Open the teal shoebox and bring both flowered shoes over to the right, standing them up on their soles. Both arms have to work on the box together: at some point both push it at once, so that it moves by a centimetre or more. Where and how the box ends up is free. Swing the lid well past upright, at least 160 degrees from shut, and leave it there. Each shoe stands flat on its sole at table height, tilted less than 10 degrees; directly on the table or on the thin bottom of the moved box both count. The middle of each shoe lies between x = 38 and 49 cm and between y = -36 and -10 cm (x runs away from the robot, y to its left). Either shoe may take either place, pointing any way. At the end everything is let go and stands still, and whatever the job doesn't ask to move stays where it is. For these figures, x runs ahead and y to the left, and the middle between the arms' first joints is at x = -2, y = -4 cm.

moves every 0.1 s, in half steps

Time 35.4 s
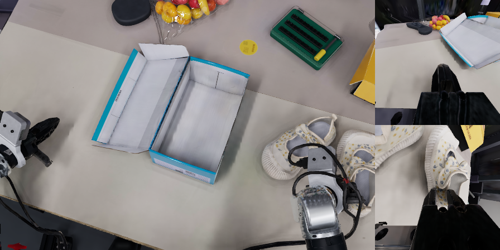C568 R584708305567565536572431490021e557673252 L433703339557534575580499440000e414690260

R521510494506508493490
R520502496504508494490e506494493
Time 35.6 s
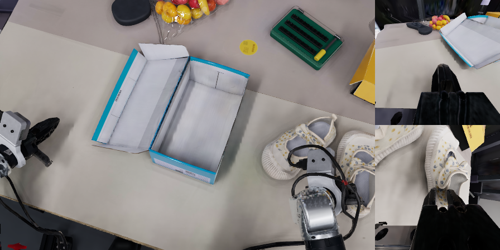C568 R584709305568564536571430490021e557674251 L433703339557534575580499440000e414690260

R519504494502506495490e506490493
R518504491503508497490
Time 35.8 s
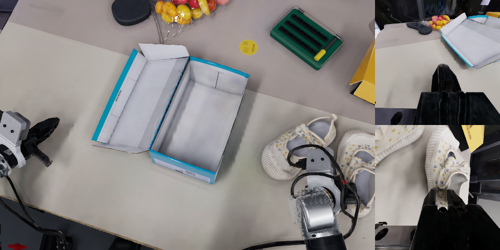C568 R584709306569563537570429489021e557672251 L433703339557534575580499440000e414690260

R518502491504508498490
R517502489502508499490
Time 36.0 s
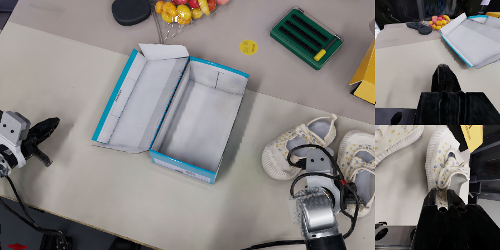C568 R584709306569562537570429489020e557672251 L433703339557534575580499440000e414690260

R517502489500506500490
R517500489502508499490
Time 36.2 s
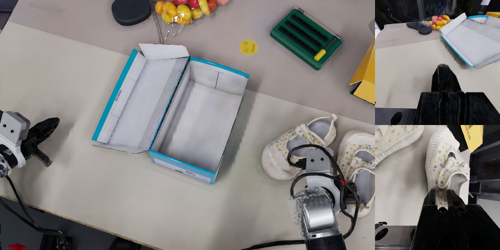C568 R585709306569562537570429489020e557672251 L433703339557534575580499440000e414690260

R517500489501508497490
R517500489499506498490
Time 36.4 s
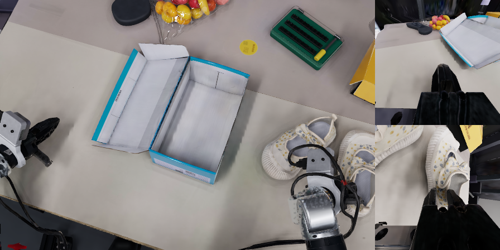C568 R585709306569562537570429488020e557672251 L433703339557534575580499440000e414690260

R515502490
R511500491
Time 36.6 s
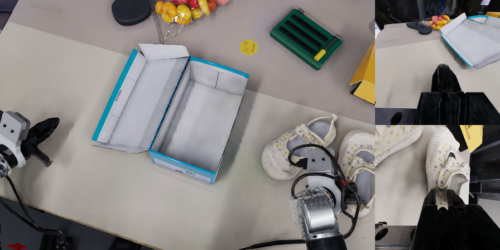C568 R585709306569562538570430488020e557672251 L433703339557534575580499440000e414690260

R511500491
R511500491
R511500491
R510500492
R510500492
R510500492
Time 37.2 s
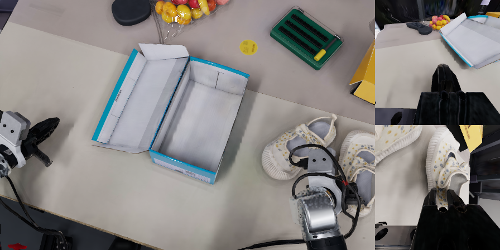C568 R585709306569562537570430487020e557672251 L433703339557534575580499440000e414690260

R508500493
R507500495
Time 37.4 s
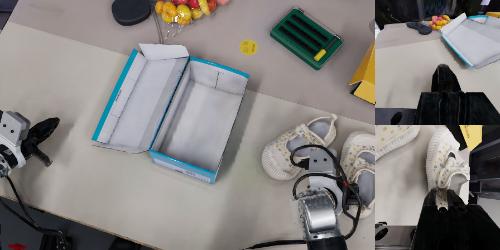C568 R586709305570562536569429487020e558672251 L433703339557534575580499440000e414690260

R503500497
hold
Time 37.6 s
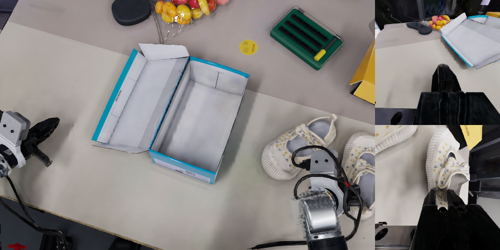C568 R586709305570562536569429487020e558673251 L433703339557534575580499440000e414690260

hold
hold
R498500501500500500518
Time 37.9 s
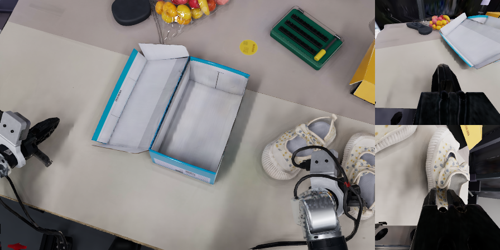C568 R586710304570562535569429487021e558673250 L433703339557534575580499440000e414690260

R499500503501500502518
R499498503503500501514
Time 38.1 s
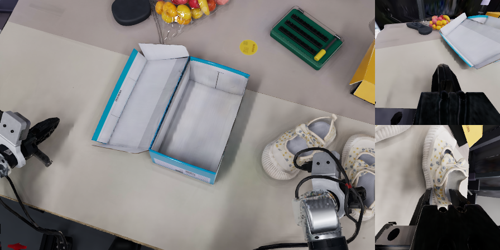C568 R587710303571562534568428487036e558673250 L433703339557534575580499440000e414690260

R493498509
R493498509
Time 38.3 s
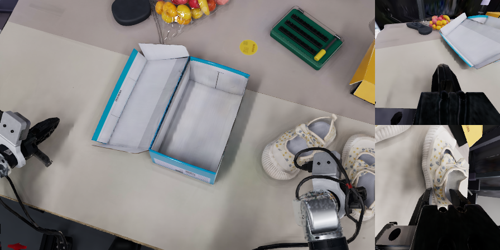C568 R587710303571562534568428487036e558673250 L433703339557534575580499440000e414690260

R492498507
R492498507
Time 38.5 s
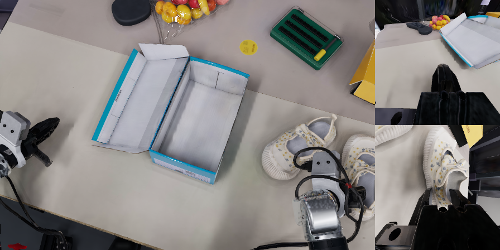C568 R587710304570562535569429487037e558673250 L433703339557534575580499440000e414690260

R479480502
R466462496
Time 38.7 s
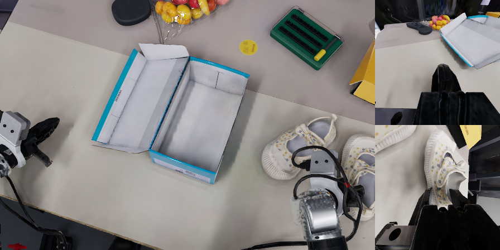C568 R585708304571561535569429486037e557673251 L433703339557534575580499440000e414690260

R456452492
R457448489
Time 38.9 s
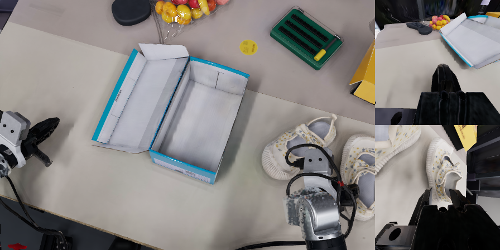C568 R581704304571561535569429486037e557673252 L433703339557534575580499440000e414690260

R468446485515500500516e512490487
R472446483530498501516
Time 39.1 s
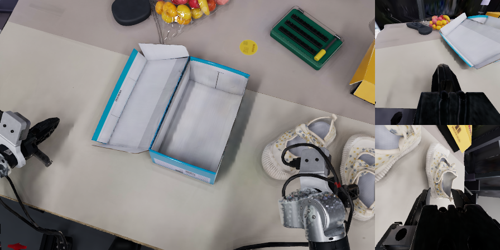C568 R579699302571559537568429482048e558673250 L433703339557534575580499440000e414690260

R482440482542498498524
R473438487545496499517
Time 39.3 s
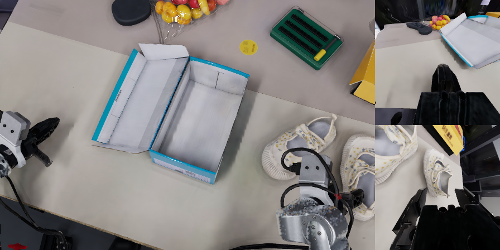C568 R577695300571554545568432474063e560673246 L433703339557534575580499440000e414690260

R480440489542498498524e524484452
R482446488539498499516
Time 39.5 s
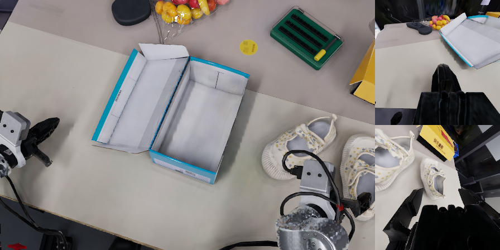C568 R576689299572547552567435465079e562672242 L433703339557534575580499440000e414690260

R484468492526496500508
R489476494518498501500
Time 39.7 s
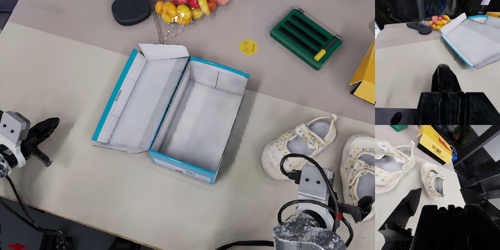C568 R575688298571544555568437462083e563671239 L433703339557534575580499440000e414690260

R497482497511500500500e506484487
R503490497e504484490
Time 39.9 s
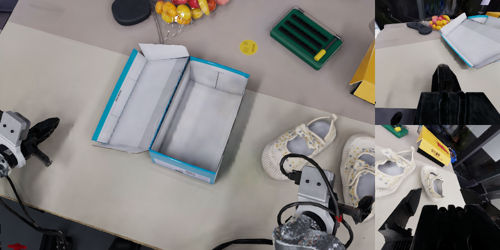C568 R574686298571542557568439460083e563671238 L433703339557534575580499440000e414690260

R503500497
R500504500
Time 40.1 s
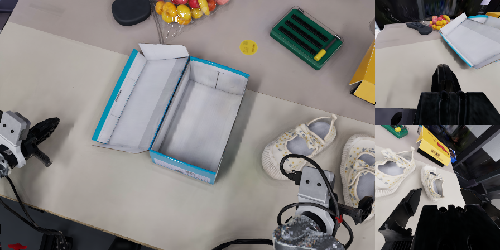C568 R574685298570541558569439460083e564670238 L433703339557534575580499440000e414690260

hold
R504500498
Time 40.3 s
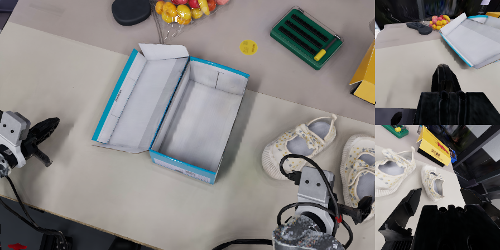C568 R574686298570542558569439460083e564670238 L433703339557534575580499440000e414690260

R504498498
R504498498
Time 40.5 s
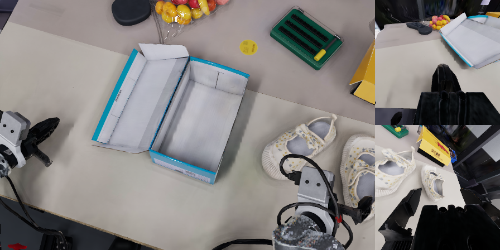C568 R574686298570542558569439460083e564670238 L433703339557534575580499440000e414690260

hold
hold
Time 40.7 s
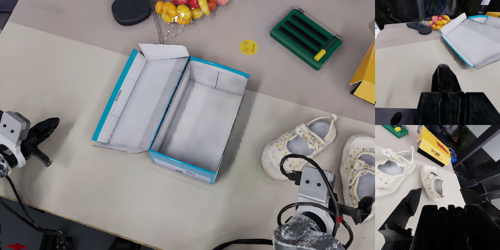C568 R574686298571542557568439460083e564670238 L433703339557534575580499440000e414690260

hold
hold
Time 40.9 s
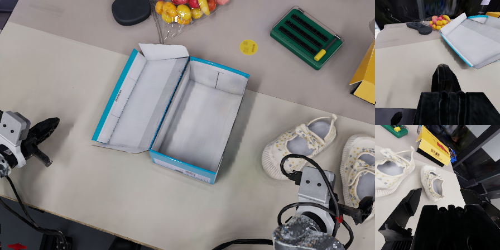C568 R574686298571541557568439460083e564670238 L433703339557534575580499440000e414690260

hold
hold
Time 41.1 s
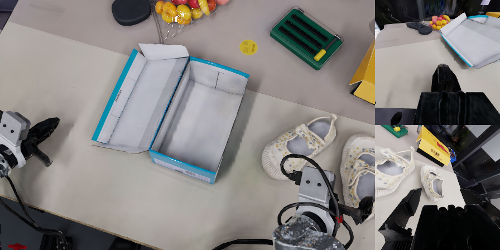C568 R574686298571541557568439460083e564669238 L433703339557534575580499440000e414690260

hold
hold
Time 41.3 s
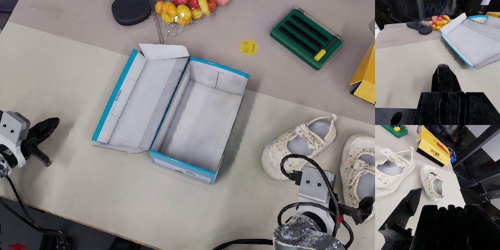C568 R574685298571541557568439460083e564669238 L433703339557534575580499440000e414690260

done
